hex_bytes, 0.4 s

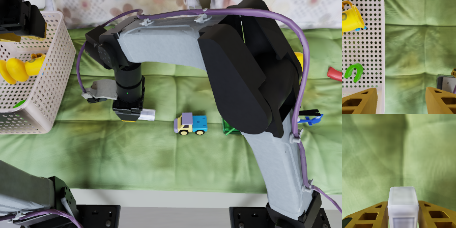R -113 501 345, -13 99 3, 4 -2 100, 23. L -293 291 390, 6 91 40, 100 -7 1, 41. Camera 547, -1 83 56, 100 1 0

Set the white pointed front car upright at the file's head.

7FD7E189F8017F47F7CBC8008008008008008008C0
